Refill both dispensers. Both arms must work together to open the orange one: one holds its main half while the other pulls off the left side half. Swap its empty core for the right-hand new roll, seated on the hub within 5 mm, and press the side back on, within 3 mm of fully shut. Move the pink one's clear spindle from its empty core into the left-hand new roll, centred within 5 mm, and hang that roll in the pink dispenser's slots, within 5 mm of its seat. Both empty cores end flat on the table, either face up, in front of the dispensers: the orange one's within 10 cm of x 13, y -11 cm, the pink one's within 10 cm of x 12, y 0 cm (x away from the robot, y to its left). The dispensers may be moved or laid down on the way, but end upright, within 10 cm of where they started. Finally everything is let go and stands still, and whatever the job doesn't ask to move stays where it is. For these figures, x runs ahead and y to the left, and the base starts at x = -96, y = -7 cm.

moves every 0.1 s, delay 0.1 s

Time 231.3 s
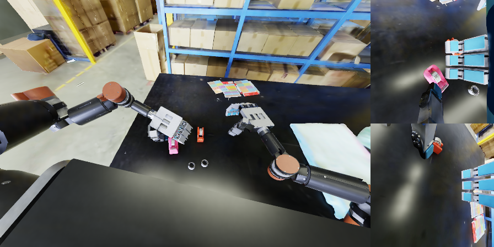C551 R561631353484598508462501408099e644605262 L478635337495592539600502507024e374586326 E512552

L490485500e491499498
L495492500
L499498501
hold
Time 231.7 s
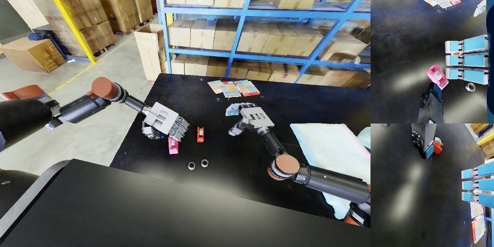C551 R561631353484598508462501408099e644605262 L474630337495592539600502507024e370584326 E512552

hold
hold
hold
hold
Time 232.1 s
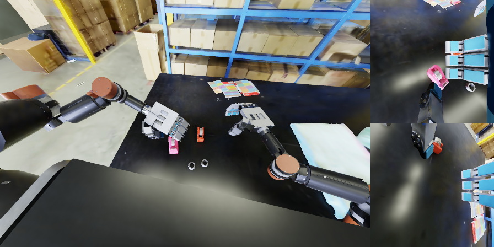C551 R561631353484598508462501408099e644605262 L474630337495592539600502507024e370584326 E512552

hold
hold
hold
hold
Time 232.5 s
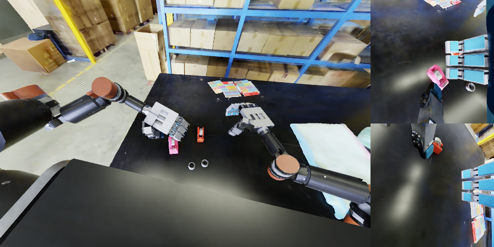C551 R561631353484598508462501408099e644605262 L474630337495592539600502507024e370584326 E512552

hold
hold
hold
hold
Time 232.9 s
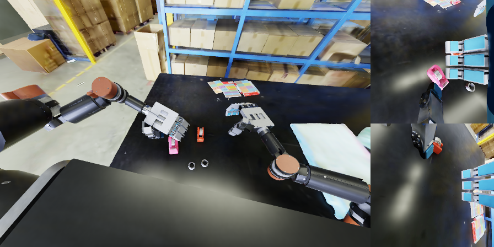C551 R561631353484598508462501408099e644605262 L474630337495592539600502507024e370584326 E512552

done
